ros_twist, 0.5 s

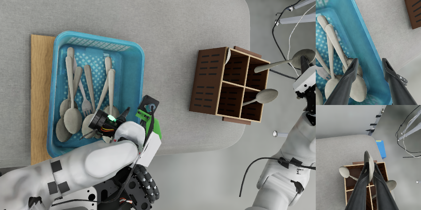R 371 -380 327, 69 -42 -59, -33 -91 26, 6. L 258 -71 125, 40 -51 -76, -50 -82 28, 35. Camera 312 193 716, -5 -47 -88, -1 -88 48

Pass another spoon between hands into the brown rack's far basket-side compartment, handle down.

right_twist: {linear: {x: 0.001, y: -0.001, z: 0.001}, angular: {x: -0.01, y: 0.02, z: -0.01}}
right_gripper: {position: 0.000}
left_twist: {linear: {x: 0.007, y: 0.047, z: -0.020}, angular: {x: 0.27, y: 0.06, z: 0.41}}
left_gripper: {position: 0.035}
